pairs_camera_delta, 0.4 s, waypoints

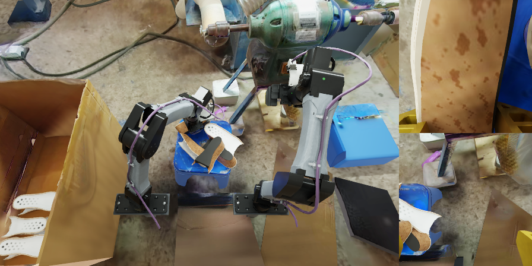R 286 -112 761, 0 -1 100, 100 3 0, 93. L -30 -38 1033, -2 23 97, 42 88 -20, 40. Camera 1137, 0 -47 -88

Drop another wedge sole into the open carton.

R: position x=+0 y=+0 z=+0 | L: position x=+1 y=-17 z=-24 rotation rx=+0.8 ry=+0.5 rz=-0.3 grip=-40
